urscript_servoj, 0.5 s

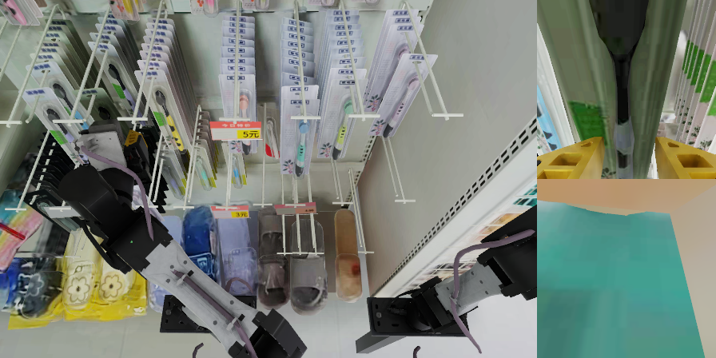R joints -65 91 94 -60 -47 -47, 270 -508 789, 83 -1 -56, -3 -100 -2, 94. L joints 52 41 40 -7 44 5, 248 363 815, 99 15 -9, 15 -99 0, 30. Camera -151 80 1371, 49 2 -87, 1 -100 -2
servoj([-1.1263, 1.5832, 1.6393, -1.0504, -0.8279, -0.8274]) # right
rq_move(0) # right
servoj([0.9036, 0.7090, 0.7058, -0.1247, 0.7620, 0.0817]) # left
rq_move(173) # left

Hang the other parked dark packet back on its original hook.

servoj([1.3535, 0.4990, 0.6224, -0.1638, 1.1667, 0.0225]) # left
rq_move(171) # left
